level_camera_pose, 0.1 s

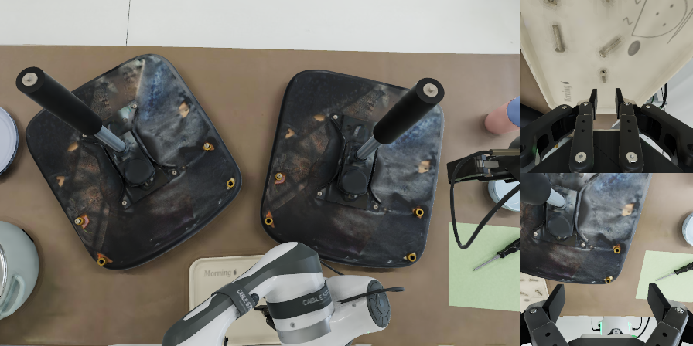R 361 530 75, 2 100 -5, 100 -2 1, 88. L 8 813 -178, -53 83 -17, 24 -4 -97, 26. Camera 874, 1 99 15, 100 -1 0
R590632269502600495600498501088 L502703205447583483524496403026

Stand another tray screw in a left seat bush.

L500706206445582486525500403026
